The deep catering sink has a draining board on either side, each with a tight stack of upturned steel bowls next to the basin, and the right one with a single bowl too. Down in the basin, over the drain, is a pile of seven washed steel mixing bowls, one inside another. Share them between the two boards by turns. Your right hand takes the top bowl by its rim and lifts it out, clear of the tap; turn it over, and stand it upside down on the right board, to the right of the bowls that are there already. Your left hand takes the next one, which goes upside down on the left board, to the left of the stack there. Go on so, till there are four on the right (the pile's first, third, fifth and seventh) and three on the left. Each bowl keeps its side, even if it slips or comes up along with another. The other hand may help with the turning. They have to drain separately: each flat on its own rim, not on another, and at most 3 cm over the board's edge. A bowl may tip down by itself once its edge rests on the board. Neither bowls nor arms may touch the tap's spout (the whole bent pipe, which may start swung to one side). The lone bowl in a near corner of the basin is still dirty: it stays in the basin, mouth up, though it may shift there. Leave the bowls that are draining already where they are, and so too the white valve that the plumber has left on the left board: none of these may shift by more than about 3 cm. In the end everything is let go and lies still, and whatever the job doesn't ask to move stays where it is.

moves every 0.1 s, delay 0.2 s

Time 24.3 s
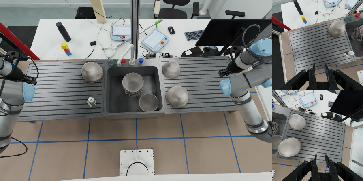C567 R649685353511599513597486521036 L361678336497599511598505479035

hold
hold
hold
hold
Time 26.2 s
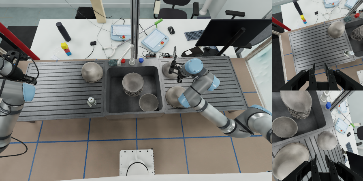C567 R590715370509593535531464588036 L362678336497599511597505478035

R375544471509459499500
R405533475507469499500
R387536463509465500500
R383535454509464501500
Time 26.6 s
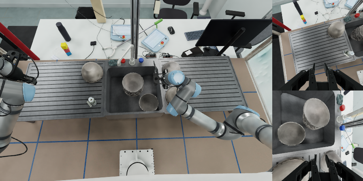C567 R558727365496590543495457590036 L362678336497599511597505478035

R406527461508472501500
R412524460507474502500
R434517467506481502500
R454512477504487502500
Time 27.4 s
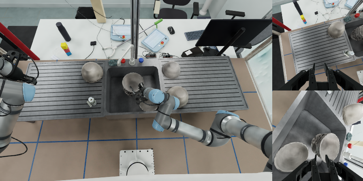C567 R520738349476585547461447576036 L362678336497599511597505478035

hold
hold
hold
hold
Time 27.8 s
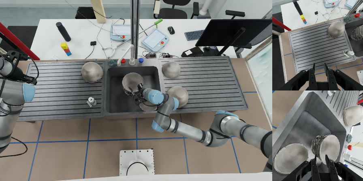C567 R518739348475585547461447575036 L362678336497599511597505478035

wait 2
R499503502
R498508504501500499500
R496512507
R495515508
R494516508
R494517508501500499500
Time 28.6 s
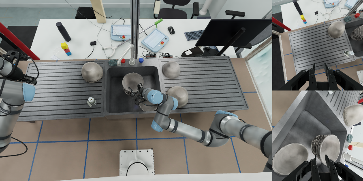C567 R518740349476585547461447575036 L362678336497599511597505478035

R494517508
R493518508
R494516508
R495514507
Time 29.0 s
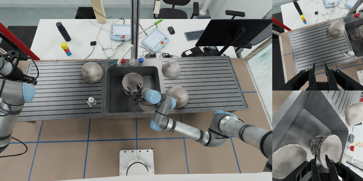C567 R517744351476585548460447575036 L362678336497599511597505478035

R496510505500499499464
R497507504500499499464
R498505502500500499464
R499504501
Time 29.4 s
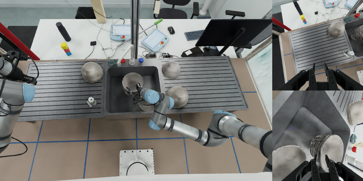C567 R515748353477585548460447575036 L362678336497599511597505478035

R499502501500500500476
R500500500500500500491
R500489498500500500492
R500479496500500500492
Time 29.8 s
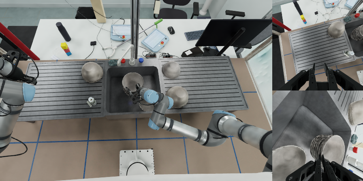C567 R515749353477585548459447574008 L362678336497599511597505478035

R501462488500500500492
R502447482
R507436470
R511428460499500499492
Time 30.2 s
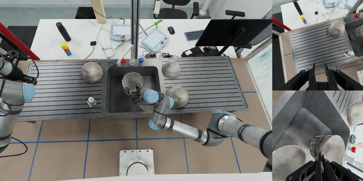C567 R515745352477585548459447575008 L362678336497599511597505478035

R520427450497500497492
R518444459497500497492
R524446455496500496492
R531448453496500495492
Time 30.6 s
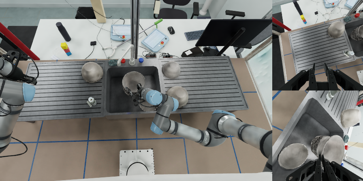C567 R517731345478585548459448575008 L362678336497599511597505478035

R539445449495501494492
R548439451495501493492
R539453463496501495492
R544450468495501494492
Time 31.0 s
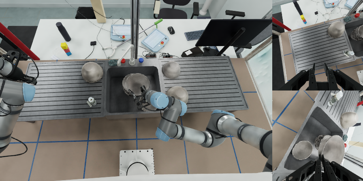C567 R525716333482588544457452577008 L362678336497599511597505478035

R548445479495501494492
R554437486495501494492
R560430493494501493492
R547445496496500495492
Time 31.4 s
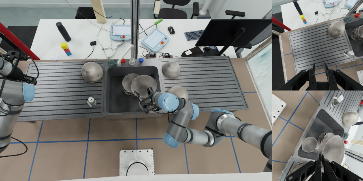C567 R535704325487590541455458579008 L362678336497599511597505478035

R549444499495500495492
R552443502495500494492
R558437505495501494492
R562434510495501493492
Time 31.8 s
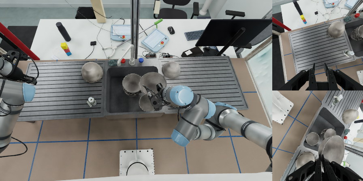C567 R546691324491592537454463581008 L362678336497599511597505478035

R548448508496501495492
R549448511496501495492
R544454512496501496492
R543456514496501495492
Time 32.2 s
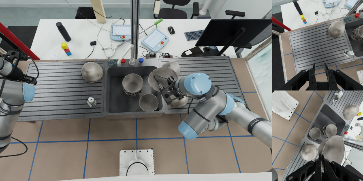C567 R560676326497594534452469582008 L362678336497599511597505478035

R532467512497501497492
R522478508498500498492
R513487504
R507493502
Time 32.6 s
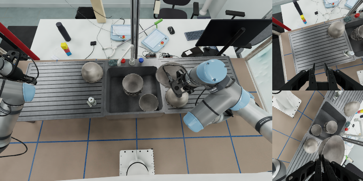C567 R571665330501595530452474584008 L362678336497599511597505478035

R503497501
R502498500
hold
hold
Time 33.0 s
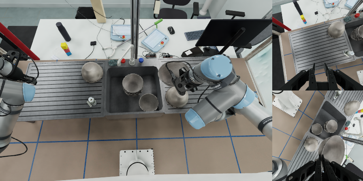C567 R573663330501595530451475584008 L362678336497599511597505478035

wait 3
R501501502500500499492
R504504509501498497492
R511508520502496493492
R519513533504493489492
R529520547505489484492
R540525559506486479492
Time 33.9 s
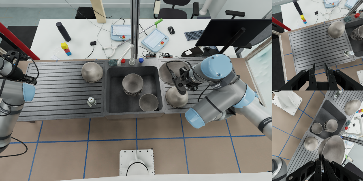C567 R574663332503595531450475583008 L362678336497599511597505478035

R550530570506483474492
R561535579505481469492
R572538586504479465492
R583541590503477460492
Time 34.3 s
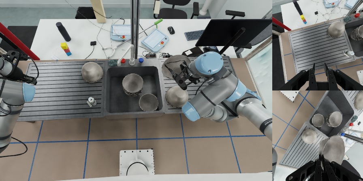C567 R582668346514592537437480575008 L362678336497599511597505478035

R568533569502482468492
R576534570500482466492
R585536569498482462492
R599539573495480457492
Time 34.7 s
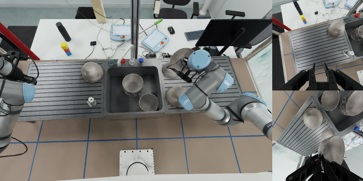C567 R599677366533583544422498562008 L362678336497599511597505478035

R582532557496484465492
R591533556493484461492
R599534552491484458492
R612536551488484453492
